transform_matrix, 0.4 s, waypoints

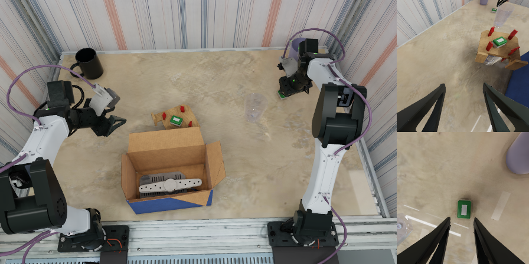R 503 -334 50, 32 11 -94, 33 -94 0, 37. L 343 245 156, 49 -59 -65, -77 -64 0, 60. Camera -169 -2 936, 50 0 -87, -2 -100 -1
right matrix: 0.886 0.332 0.325 0.503 0.312 -0.943 0.113 -0.334 0.344 0.002 -0.939 0.050; gripper: 0.037
left matrix: 0.417 -0.766 0.489 0.343 -0.492 -0.643 -0.587 0.245 0.764 0.004 -0.645 0.156; gripper: 0.060

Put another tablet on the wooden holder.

right matrix: 0.891 0.308 0.334 0.515 0.290 -0.951 0.104 -0.332 0.350 0.005 -0.937 0.032; gripper: 0.060
left matrix: 0.418 -0.766 0.488 0.342 -0.492 -0.643 -0.587 0.245 0.763 0.005 -0.646 0.155
